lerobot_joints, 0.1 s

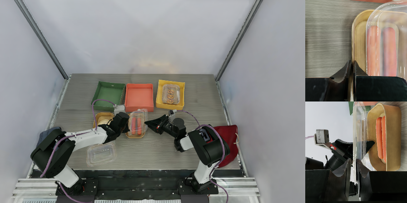R joints 22 103 25 65 -29 83, 314 -50 107, 60 78 -19, -11 -16 -98, 7. L joints -40 96 47 1 -21 -35, 330 88 41, 70 -12 -70, 1 -98 17, 3. Camera -92 -46 940, 55 -3 -83, -1 -100 3
{"right_j1.pos": 22.2, "right_j2.pos": 102.6, "right_j3.pos": 24.9, "right_j4.pos": 65.2, "right_j5.pos": -29.4, "right_j6.pos": 82.8, "right_grip.pos": 8, "left_j1.pos": -40.1, "left_j2.pos": 96.5, "left_j3.pos": 47.1, "left_j4.pos": 1.0, "left_j5.pos": -21.4, "left_j6.pos": -35.2, "left_grip.pos": 3}

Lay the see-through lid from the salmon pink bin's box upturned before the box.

{"right_j1.pos": 17.5, "right_j2.pos": 91.1, "right_j3.pos": 23.6, "right_j4.pos": 53.2, "right_j5.pos": -34.1, "right_j6.pos": 82.2, "right_grip.pos": 0, "left_j1.pos": -40.1, "left_j2.pos": 97.1, "left_j3.pos": 46.5, "left_j4.pos": 1.0, "left_j5.pos": -21.4, "left_j6.pos": -35.5, "left_grip.pos": 0}
